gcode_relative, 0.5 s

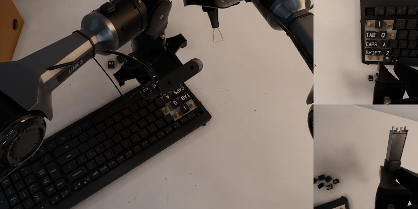R 556 -67 109, 54 19 -82, 34 -94 0, 24. L 393 38 56, 8 -4 -100, -60 80 -8, 26. Camera 21 -1 674, 45 4 -89, 6 -100 -2

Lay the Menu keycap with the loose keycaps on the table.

T1 G91 G1 X0.0 Y0.0 Z0.0 A0.0 B0.0 C0.0 S0.0
T2 G91 G1 X-4.1 Y0.8 Z-17.2 A0.0 B0.1 C0.0 S27.0
